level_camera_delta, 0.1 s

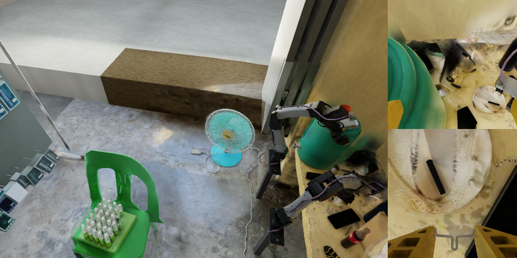R 858 1251 607, 10 99 9, 65 1 -76, 35. L 835 924 821, 81 56 -17, -22 2 -98, 94. Camera 1328, 0 73 69, 100 0 0

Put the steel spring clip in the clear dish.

R518497539499503501465 L500500500
